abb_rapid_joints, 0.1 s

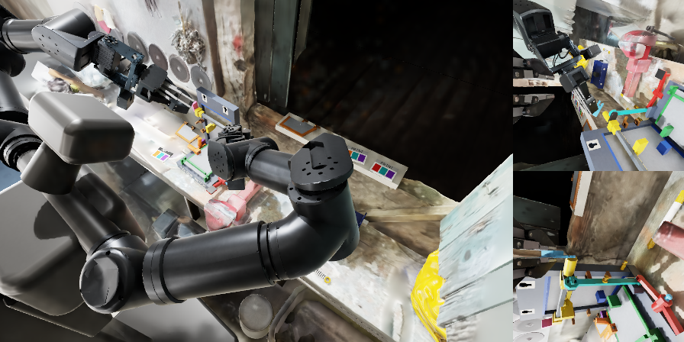R joints 60 -137 -52 -131 67 -1 38, 469 -13 235, 70 49 -52, -60 80 -6, 10. L joints 48 106 77 -137 -61 -43 -4, 351 77 369, 40 -74 -54, 88 47 0, 20. Camera 12 -461 824, 48 41 -77, 65 -76 0
T_ROB_R: MoveAbsJ [59.9,-136.5,-52.2,-130.5,66.6,-0.6,38.1], vmax, fine, tool0;
T_ROB_R: g_MoveTo 9.7;
T_ROB_L: MoveAbsJ [47.8,106.0,77.2,-137.1,-61.1,-42.6,-3.5], vmax, fine, tool0;
T_ROB_L: g_MoveTo 20.2;

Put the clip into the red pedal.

T_ROB_R: MoveAbsJ [59.0,-139.1,-50.4,-138.8,62.9,7.2,46.0], vmax, fine, tool0;
T_ROB_R: g_MoveTo 0.0;
T_ROB_L: g_MoveTo 20.6;
